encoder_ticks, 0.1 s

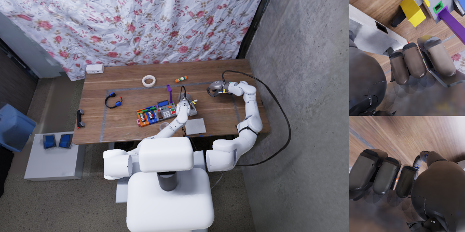R joints -14 -51 -36 -50 -36 52 25, 615 -323 94, -5 15 -99, -96 -27 0, 0, tips -38 -151 229, -39 -159 232, -20 -140 138, -1 -142 133, 16 -149 128. L joints 33 -13 49 -69 90 38 -40, 567 -158 48, -3 1 -100, 96 28 -3, 65, tips -93 126 214, -96 208 218, -43 152 124, -25 150 119, -8 162 112. Camera -192 -21 1305, 47 -1 -88, -6 -100 -1
1884,1467,1634,1476,1642,2639,2334,0,-38,-151,229,-39,-159,232,-20,-140,138,-1,-142,133,16,-149,128,2420,1899,2610,1259,3078,2483,1595,65,-93,126,214,-96,208,218,-43,152,124,-25,150,119,-8,162,112

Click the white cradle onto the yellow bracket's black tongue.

1884,1467,1634,1476,1642,2639,2334,0,-38,-151,229,-39,-159,232,-20,-140,138,-1,-142,133,16,-149,128,2402,1892,2611,1291,3064,2484,1626,21,-93,126,214,-96,208,218,-43,152,124,-25,150,119,-8,162,111
